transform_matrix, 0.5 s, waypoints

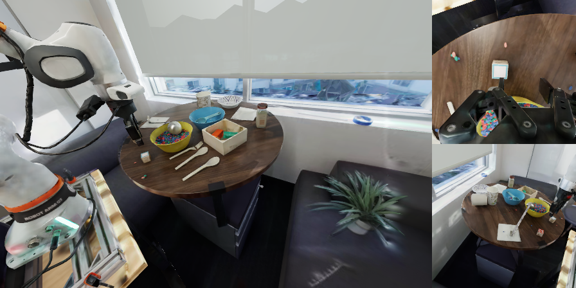R 309 -36 80, 0 2 -100, 30 95 2, 56. Camera 215 -587 373, 52 60 -60, 70 -71 -10
matrix: -0.953 0.303 -0.002 0.309 0.303 0.953 0.019 -0.036 0.008 0.018 -1.000 0.080; gripper: 0.056

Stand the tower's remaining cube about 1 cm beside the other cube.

matrix: -0.933 0.359 -0.002 0.296 0.359 0.933 -0.004 -0.067 0.000 -0.005 -1.000 0.073
